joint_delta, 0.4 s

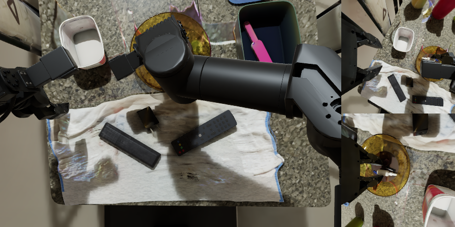R joints -81 -9 110 -82 -3 50 57, 499 0 24, 18 -10 -98, 87 47 11, 39. L joints -86 66 -86 -126 79 82 -1, 361 258 138, 12 -9 -99, -86 -50 -6, 67. Camera 287 -3 857, 4 0 -100, 1 -100 0

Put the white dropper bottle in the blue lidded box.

R501498497499501499499469
